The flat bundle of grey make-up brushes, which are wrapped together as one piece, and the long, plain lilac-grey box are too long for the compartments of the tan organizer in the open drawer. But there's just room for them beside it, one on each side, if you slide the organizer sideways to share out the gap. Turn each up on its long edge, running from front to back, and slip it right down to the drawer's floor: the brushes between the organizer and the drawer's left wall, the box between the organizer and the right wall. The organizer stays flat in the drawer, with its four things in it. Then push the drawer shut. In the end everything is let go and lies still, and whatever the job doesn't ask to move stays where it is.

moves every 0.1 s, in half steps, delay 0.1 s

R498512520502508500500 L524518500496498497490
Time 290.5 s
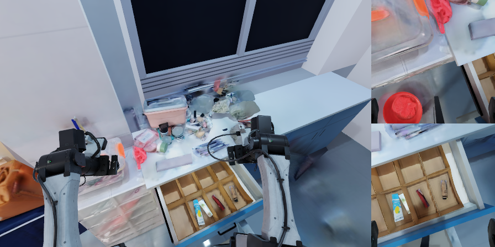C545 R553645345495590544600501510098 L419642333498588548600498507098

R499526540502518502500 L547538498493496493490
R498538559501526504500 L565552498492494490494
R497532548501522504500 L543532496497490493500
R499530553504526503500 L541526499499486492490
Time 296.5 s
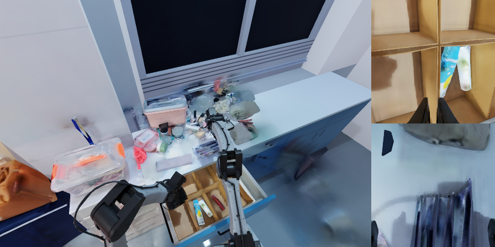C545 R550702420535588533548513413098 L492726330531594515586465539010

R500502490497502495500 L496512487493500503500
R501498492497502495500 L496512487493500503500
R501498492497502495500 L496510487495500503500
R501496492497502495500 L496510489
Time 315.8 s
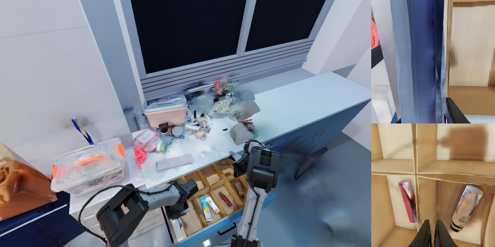C545 R566728366470595490586531540007 L485723313493600497592507540022

R499508473487500502500 L470502484494498511490
R499508473487500502500 L474502487494498509490
R499508473487500502500 L480502488495498507490
R499508473487500502500 L481500491497498508490
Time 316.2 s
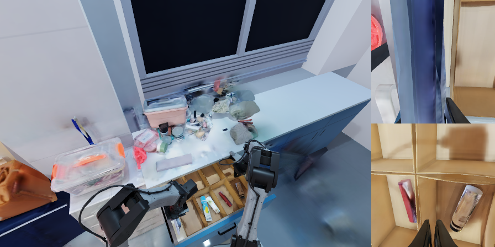C545 R566728366470595490586531540007 L483723312491600496591510540022

R499508473487500502500 L481500491497498508490
R498508475487502502500 L482500489497498508490
R497504483491502503500 L482500489495498507490
R498502489494500501500 L482500489495498507490
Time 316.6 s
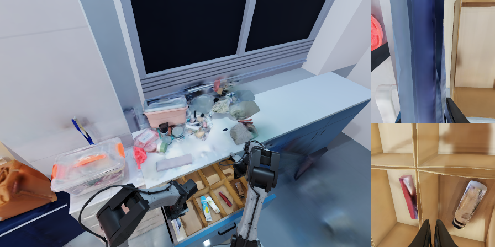C545 R566729364470594486586533539007 L483723312491600496591510540022

R497500491 L482500489495498507490
R497500491 L484500489495498507490
R497500493 L484500489495498505490
R497500493 L485500491497498506490
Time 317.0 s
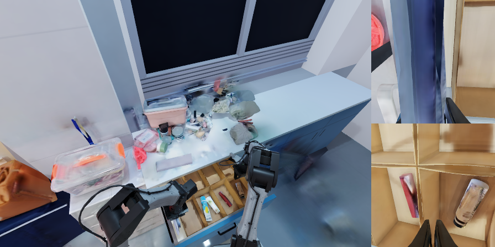C545 R566729363470594486586533538007 L483723312490599495591511540022

R497500493 L487500494
R497500493 L487500494
R497500493 L489514494
R497500493 L489526494
R497500495 L491542494
R499500496 L496550499
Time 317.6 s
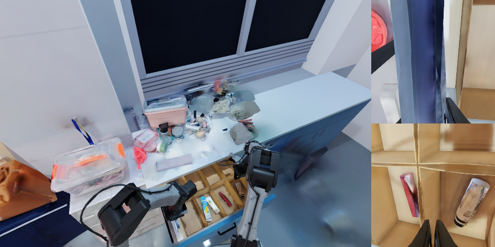C545 R566729363470594485586534538007 L481726311488599493591514540022

L500554502
L498556502
L498558502
L500558502
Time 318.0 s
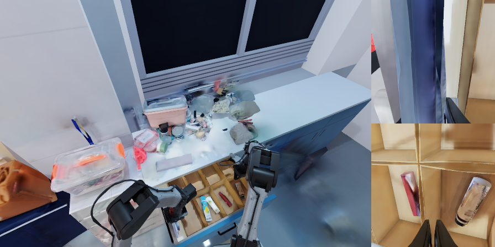C545 R566729362470594484586534538007 L481734311488599493591514540022

L498552502
L498544502
L498534502
L496528499
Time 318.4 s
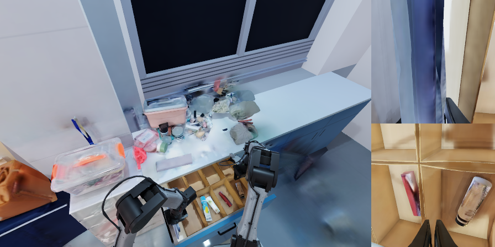C545 R566729362470594484586534538007 L482741311489599494591513540022

L494520497
L492514497
R500510500 L491508496500500502514
R500522500 L491506494500500502507
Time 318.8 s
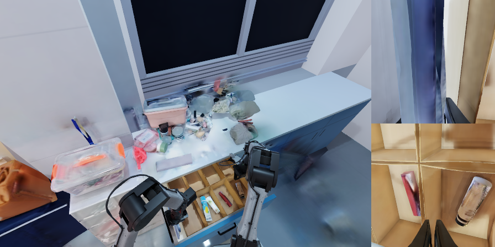C545 R566729362470594484586534538007 L482743312490599495591512540023

R498544500 L491506494497500504505
R500564502 L484506489497500506500
R501576504 L486488489497500506500
R502578511506502499500 L486472489497500506500
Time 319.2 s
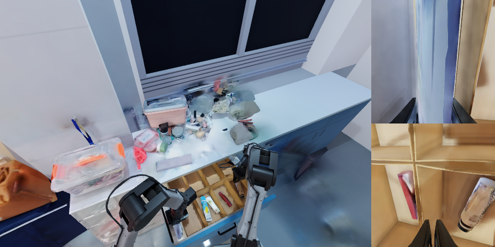C545 R565737360468593480585537537007 L483743312491599495591510541029

R501560514511502498500 L487444492497500506500
R501542518511500498500 L487416492497500506500
R501522518511502498500 L489424492497500506500
R489510514511502498500 L494418499497504504500
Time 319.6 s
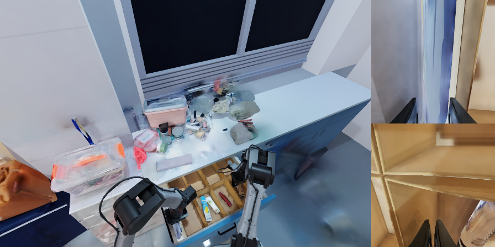C545 R565745359468593481586537537007 L482735312490599495591511541029

R477504506509502497500 L495416503497508504500
R479500504506502499500 L497430504498508502500
R474492512511500498500 L498424512500518500505
R471486517513500498500 L495420517500526502505
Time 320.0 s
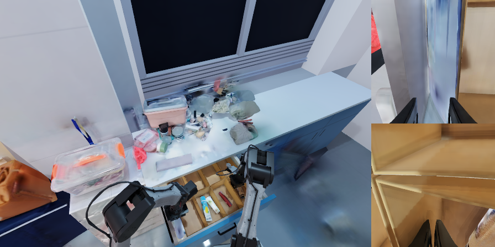C545 R563748357469593480586537536007 L482726313489599495592512538030

R460482509510502500500 L493410527500540500508
R450478505508502501500 L495404538502550498506
R443478500508502503500 L491404537502556498508
R441478498507502505500 L492406535502560500506
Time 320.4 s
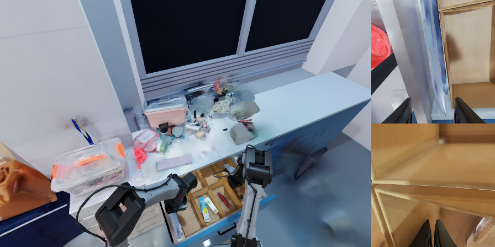C545 R559748355472594481587533537006 L483713319489599498597511519040

R443478500507502505500 L489412537502562500508
R443476500507502505500 L490416543502562500506
R439476499506502509500 L491428551502562500509
R434478496504502513500 L492436557502562498506
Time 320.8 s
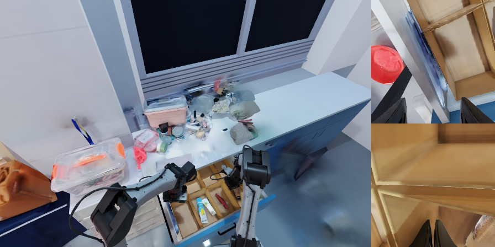C545 R557748354476596484588528538006 L482702326490599501599510492051

R445478498501502516500 L492456566502564500508
R457478504500500520500 L493474574500564500506
R481472515500500520500 L494490580500566502509
R507468528500500520500 L497494585500566500506
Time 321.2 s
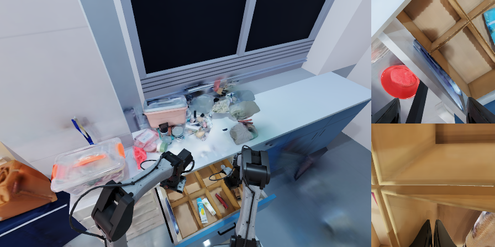C545 R557748355477596485589527538006 L480697337492600505593510466062

R517446528499500518500 L501492586502566498508
R529432519499500514500 L503492588503564496506
R517440505498500510500 L505492562503550496500
R506426501499498508500 L506494558501546496506
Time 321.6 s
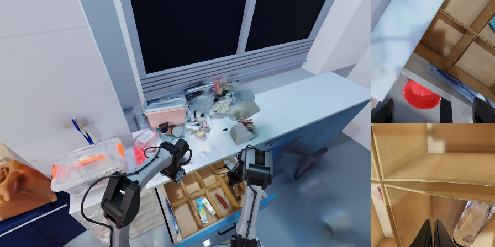C545 R561742359471594484587533536006 L479697351493599507581510442070

R503406507503498507500 L508494558501548496506
R505400517507498505500 L510492559501542494500
R513392521509502506510 L506494566501546494506
R516394515507506507510 L507494572501552494506
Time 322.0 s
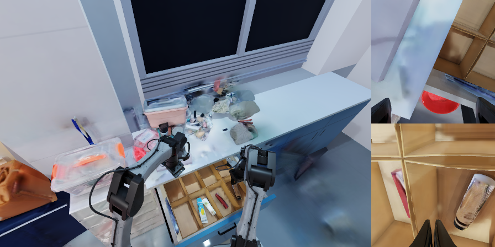C545 R562732359470594482587535536010 L478696359494599509568510428078

R515402507504508511517 L509494585501558492508
R516406503502510513512 L507496587501560492505
R508426503504508511507 L509498554499546494500
R506430503504506511513 L510500545497544493506
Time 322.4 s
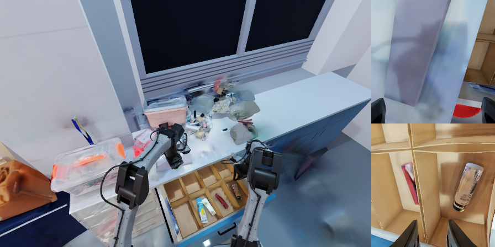C545 R566722359465592482587539531027 L477696374497599512549511414085

R504432503504506511512 L512500537495542493506
R507430507506506511506 L514500545497540491500
R509432508508508510513 L509514530495530495500
R507436505506508509513 L508522512491522496500
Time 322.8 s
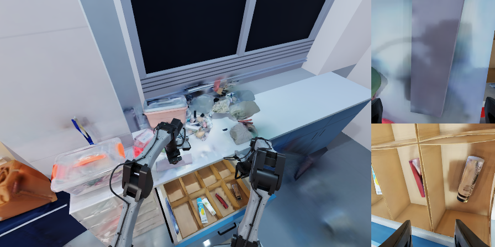C545 R568717358461590481586543527045 L477697381500599511534511407091

R505438507507506507506 L512524502491516496500
R503440509509504508500 L512520502493512495500
R501446508509504506500 L511516504495508493500
R501450506509504506505 L513514504495506493500
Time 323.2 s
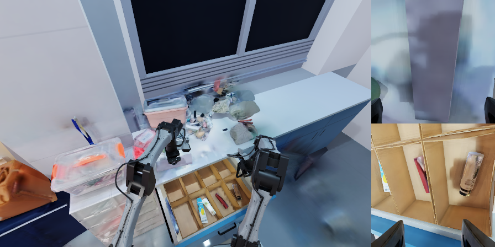C545 R569713358458589481586546523051 L477701381498600506528507404091

R503450509509504506505 L513516506495504493500
R504450511511504504500 L513518504495504493500
R502454511511502504500 L512514500495502493500
R498462510509502504500 L512508500497502491500
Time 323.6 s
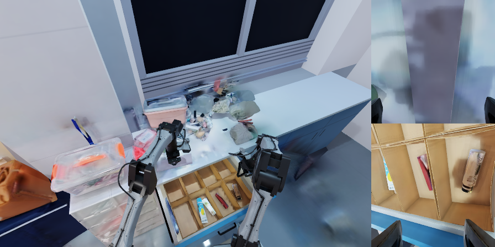C545 R570711358456588481585548522055 L477703381497600504527505404091

R498464512510500502500 L511502504499502492500
R498466514512500502500 L511500504501502492500
R498468512512500502500 L511500504501502492500
R498470512510500502500 L511500504501502492500
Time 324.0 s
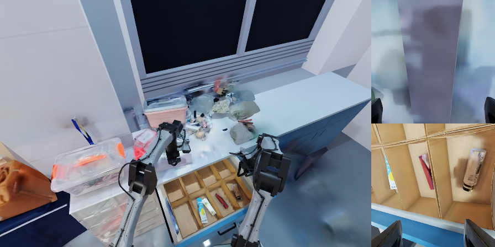C545 R570710358455587481585548522056 L477704381497600503527504404091

R498470512510502500500 L513498506501502492500
R498470512510502500500 L513498506502502490500
R498472512510502500500 L513496506501502492500
R498472512510502500500 L511496508503500492500
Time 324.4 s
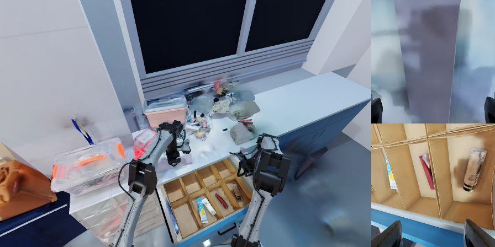C545 R570710358455587481585548522056 L477704381498600503527503404091

R498470512510502500500 L511496508503500492500
R498472512510502500500 L509498506501500494500
R498472512510502500500 L509498506501500494500
R498472512510502500500 L509498506501500494500
R498472512510502500500 L509498506501500494500
R498472512510502500500 L509500504501500494500
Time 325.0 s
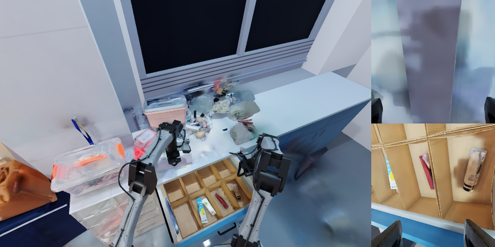C545 R570710358455587481585548522056 L477703381499600504527504404091

R498472510510502500500 L509500504501500494500
R498478510508500499500 L509500504
R499488506 L509500504501502494500
R499498504 L509500504
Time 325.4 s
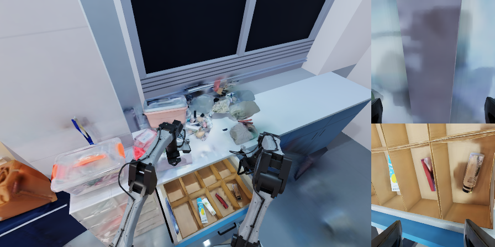C545 R570706359456588485585547523056 L477703381499600504527504404091

L509500504
L509500504
L509500504
L509500504
L509500504
L508500503
L506500503
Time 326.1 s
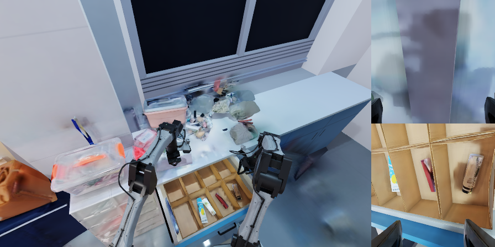C545 R570706359456588485585547524056 L478703381500600504526503404091

hold
hold
hold
hold
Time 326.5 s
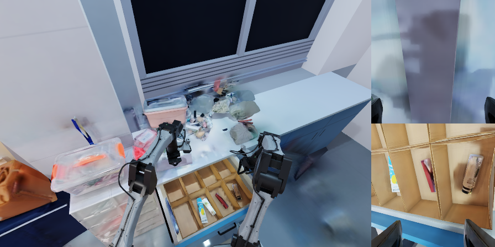C545 R570706359456588485585547524056 L479704381501600504526503404091

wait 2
L501522506498500502500
L502548511496500501500
L502568513493500503500
L502584513489500504500
L502570511493500503500
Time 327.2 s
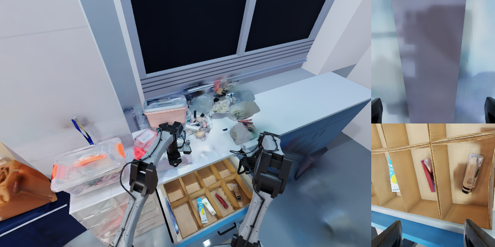C545 R570706359456588485585547524056 L479711383500600501526501404091

L503550509
L500532500
L501526504
L502526502
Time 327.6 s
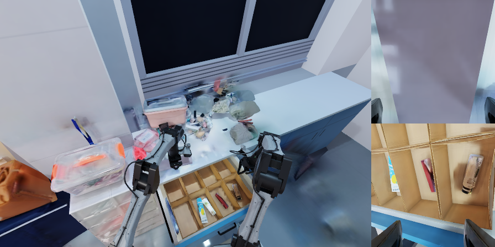C545 R570706359456588485585547524056 L479718383499600498526499404091

L501524504
L501530504500500500500
L501538504
L501544504
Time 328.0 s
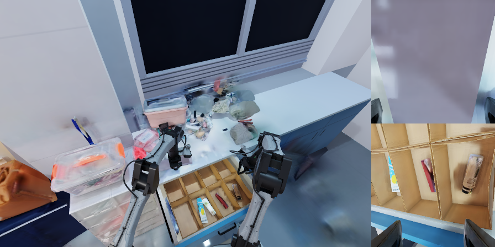C545 R570706359456588485585547524056 L479719383500600499526499404091

L500552502
L500552500496500501460
L500552500496500501460
L498552500495500503475
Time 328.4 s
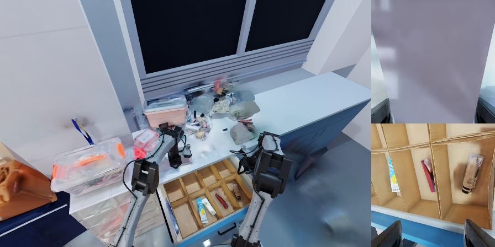C545 R570706359456588485585547524056 L479719383501600500526500404055

L496552497495500505492
L496552497495500505493
L496552497495500505493
L499522496497500504490
L501492494
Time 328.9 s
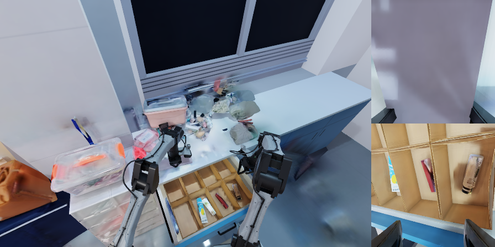C545 R570706359456588485585547524056 L479719383501600500526500404055

L506468489500498500490
L512442488502496498490
L520434477499488494490
L530424471498480489490
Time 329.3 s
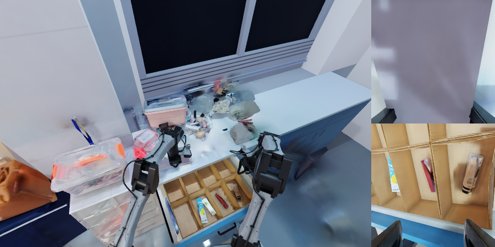C545 R570706359456588485585547524056 L479718382501600498528498404055

L541424465495468483490
L553430457492460478490
L561444446486456475490
L561458442483452472490
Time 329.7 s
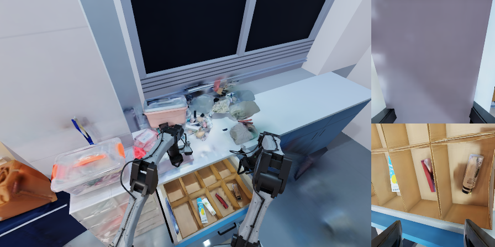C545 R570706359456588485585547524056 L483711377509599495543491410055

R485490483499504506500 L564464447485450473490
R467480468498506510500 L565462455487450471490
R448470450498510514500 L570458462489450470490
R441452447502512513500 L571456464492450468490
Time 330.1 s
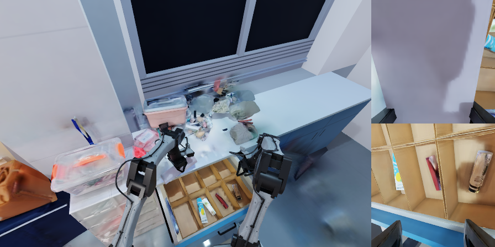C545 R566707354451585482583552520056 L490711367521597487561476424055

R438440450506516511500 L571458464490448468490
R435442454508516512500 L573460466490448468490
R433450453506516513500 L575462469490448468490
R433456453505516515500 L575464469490450468490
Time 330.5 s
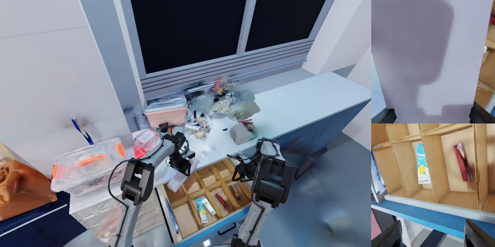C545 R556699344444581484580558515056 L497710360535593486574463444055

R454468473506512509500 L560464484494464475490
R454468471506512509500 L561464487497464473490
R449466466504514511500 L562466485495460473490
R438460450501514514500 L566470471491454470490
